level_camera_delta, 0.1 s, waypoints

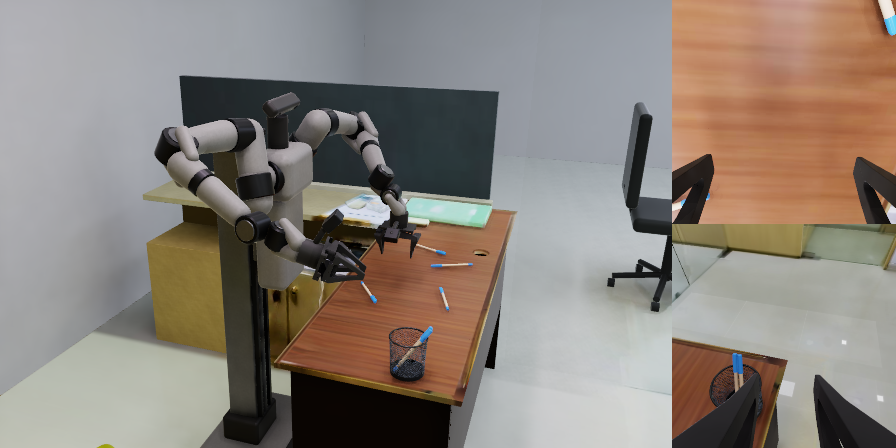R 51 558 1238, 94 32 -11, -12 0 -99, 35. L 190 768 1846, -3 100 1, -95 -3 31, 89. Base. Camera 857, 0 34 94, 100 0 0

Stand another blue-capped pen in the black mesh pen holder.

R500501500500499500501 L509506497 B500500500
